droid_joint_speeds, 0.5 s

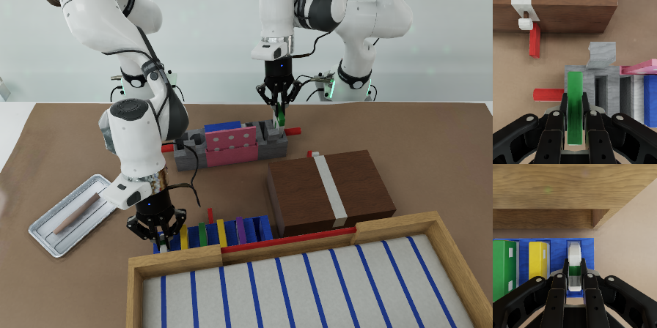R joints 1 26 16 -102 -18 149 20, 718 -205 100, 37 6 -93, 16 -99 0, 17. L joints -10 -30 -46 -150 0 141 -62, 327 92 147, 38 8 -92, 18 -98 -1, 17. Camera 1060 -13 860, -60 1 -80, 1 100 0

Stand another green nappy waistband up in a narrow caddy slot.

[0.00, -0.01, 0.00, 0.00, 0.00, -0.01, 0.00, 1.00, 0.14, 0.11, -0.15, -0.05, 0.08, 0.17, -0.11, 1.00]
